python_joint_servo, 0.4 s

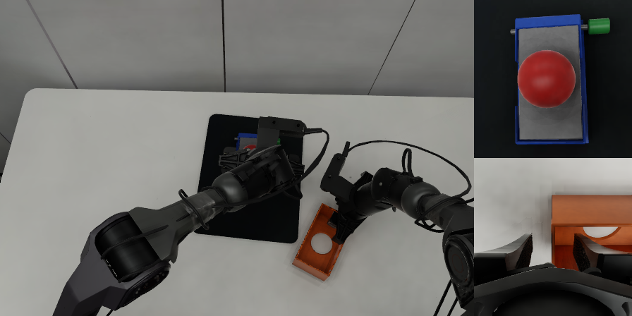R joints 10 105 -45 25 29 -72, 295 -204 45, 12 22 -97, -88 47 0, 45. L joints -53 127 -101 28 58 -59, 375 -27 131, 46 6 -88, -7 -99 -11, 99. Camera -11 13 952, 44 0 -90, 1 -100 0
right.servo_j([0.175, 1.831, -0.793, 0.436, 0.501, -1.262])
right.gripper.move(0.045)
left.servo_j([-0.922, 2.212, -1.771, 0.491, 1.009, -1.029])
left.gripper.move(0.099)

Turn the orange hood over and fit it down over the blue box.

right.gripper.move(0.000)
left.servo_j([-0.922, 2.212, -1.772, 0.491, 1.011, -1.029])
left.gripper.move(0.100)
